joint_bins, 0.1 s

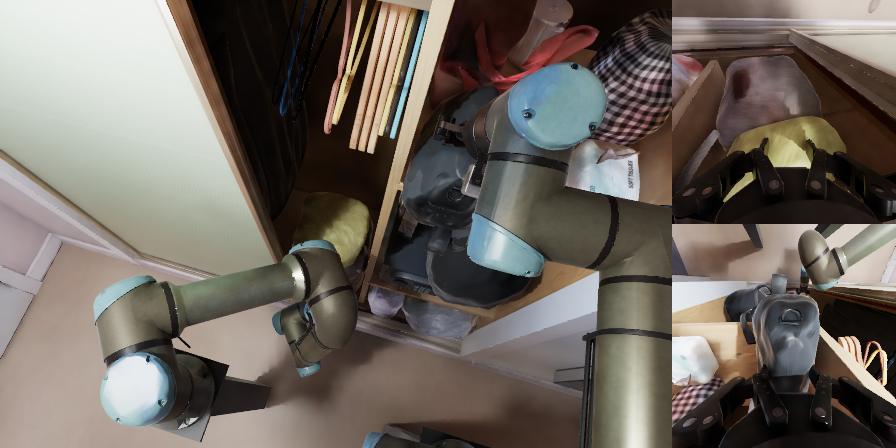R joints 93 -102 99 -113 -87 5, 501 -129 1422, 44 8 -89, 0 100 9, 65. L joints 39 26 81 -220 -50 -37, 511 151 471, 68 18 -71, 0 97 25, 62. Camera 82 -30 2010, 36 11 -93, 28 -96 0

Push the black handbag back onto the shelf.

127 127 129 128 128 127 154 128 128 128 128 128 128 179
